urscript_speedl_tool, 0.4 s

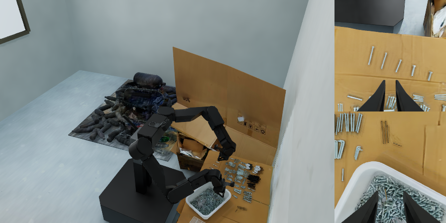R 379 1430 1116, 37 92 -15, -35 -1 -94, 38. L 413 1440 1456, -45 88 15, 32 0 95, 15. Camera 1546, 0 56 83, 100 0 0

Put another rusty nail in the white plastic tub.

speedl(in_tool([0.164, 0.048, 0.127, -0.20, -0.11, 0.47]), a=5) # right
rq_move(157) # right
speedl(in_tool([0.000, 0.000, 0.000, 0.00, 0.00, 0.00]), a=5) # left
rq_move(214) # left
